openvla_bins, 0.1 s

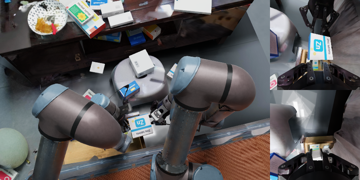R 86 153 1406, -46 51 73, 25 86 -45, 33. L -38 184 1396, 37 44 82, 25 80 -55, 32. Camera 1695, 0 -32 -95

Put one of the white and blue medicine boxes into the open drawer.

128 128 128 128 128 128 95 127 128 128 128 128 128 92
